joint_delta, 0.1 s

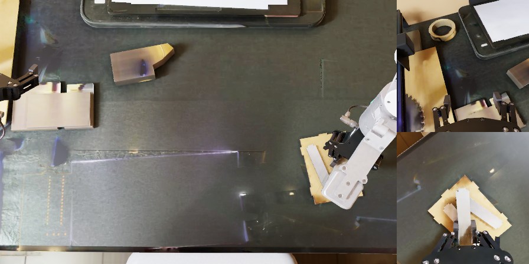R joints 94 52 -126 -98 4 -18 60, 323 -219 31, -21 13 -97, 51 86 0, 18. L joints 3 11 -24 -116 23 53 -58, 458 335 136, 78 -18 -60, -24 -97 -3, 71. Camera 151 15 856, 27 2 -96, 1 -100 -2

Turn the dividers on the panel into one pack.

R502467502521468422505485
